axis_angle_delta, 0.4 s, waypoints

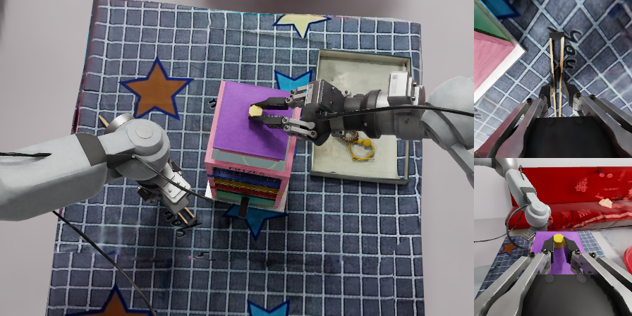R 433 -14 355, 13 90 -42, 99 -14 1, 20. L 372 162 15, 0 0 -100, -72 69 0, 23. Camera 137 3 1155, 27 1 -96, 4 -100 0

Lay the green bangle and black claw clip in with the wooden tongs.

right position: -0.2 0.1 -1.0; rotation: -0.01 0.26 0.97 0.2; gripper: 0.0
left rotation: 0.31 0.39 -0.87 0.1; gripper: 0.0
